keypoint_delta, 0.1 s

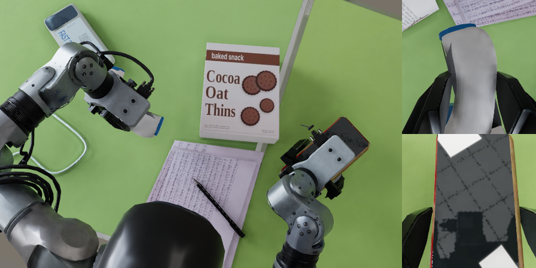R 223 909 100, 51 76 41, 64 -2 -76, 78. L -120 876 173, 39 86 -33, -62 -2 -79, 39. Camera 966, 0 99 16, 100 0 0

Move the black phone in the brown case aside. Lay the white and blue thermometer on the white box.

R500498501512497491493498511 L501498500512499514492498488
